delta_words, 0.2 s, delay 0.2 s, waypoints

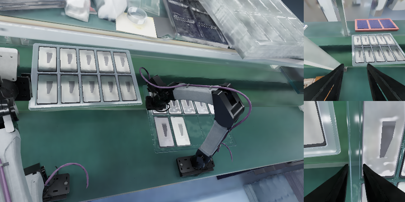R 276 800 507, -1 97 25, 98 -3 18, 31. L -237 515 340, -18 56 81, 98 1 21, 50. Camera 825, 28 79 54, 94 -33 0

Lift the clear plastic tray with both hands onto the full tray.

R right 4 up 17 tipaway 0 open 13 L right 28 down 14 away 6 tipaway 1 close 6
